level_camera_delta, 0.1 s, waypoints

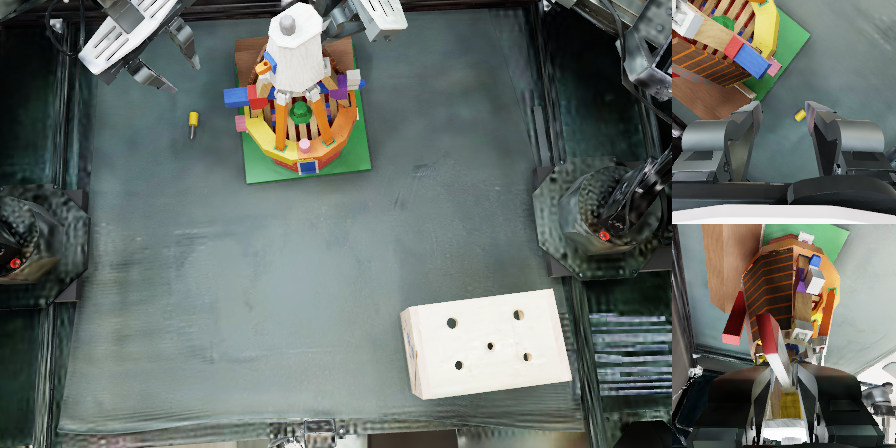R -16 628 400, -47 86 -18, 39 2 -92, 13. L -207 671 364, 26 96 -7, -70 13 -71, 36. Camera 901, 0 97 23, 100 0 0

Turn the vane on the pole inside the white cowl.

R503498492501508500499 L487532504500506505502
